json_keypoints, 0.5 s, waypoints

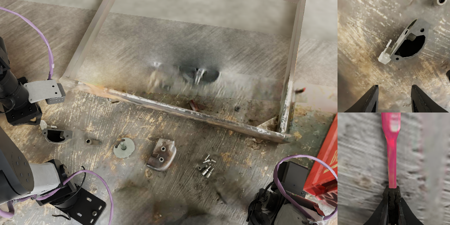R 197 -208 13, 6 1 -100, -99 -9 -6, 9. L 116 391 127, -2 -1 -100, -54 -84 2, 32. Camera 23 -50 796, 36 21 -91, 49 -87 0
{"right": {"points": [189.9, -208.9, 133.2, 211.9, -206.9, 14.4, 182.9, -209.5, 12.5]}, "left": {"points": [118.0, 392.3, 247.3, 102.1, 369.3, 127.7, 130.3, 413.3, 126.9]}}

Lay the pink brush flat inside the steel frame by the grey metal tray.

{"right": {"points": [196.4, -205.9, 168.7, 217.5, -203.1, 50.2, 197.7, -205.4, 48.3]}, "left": {"points": [117.9, 392.5, 247.3, 101.8, 369.4, 127.7, 130.0, 413.5, 126.9]}}
